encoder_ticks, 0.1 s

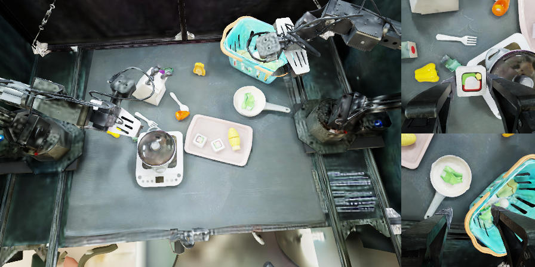R joints -30 -35 34 0 70 -44, 126 -251 225, 17 30 -94, 95 22 24, 51. L joints -15 -15 33 24 66 -85, 3 176 148, 32 -19 -93, -50 -86 0, 37. Camera -300 -20 808, 36 -2 -93, -7 -100 -1
1712,1651,2434,2053,2843,1550,51,1873,1881,2427,2325,2797,1085,37

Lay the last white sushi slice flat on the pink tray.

1712,1651,2434,2053,2843,1550,52,1967,2029,2265,2323,2799,1102,24
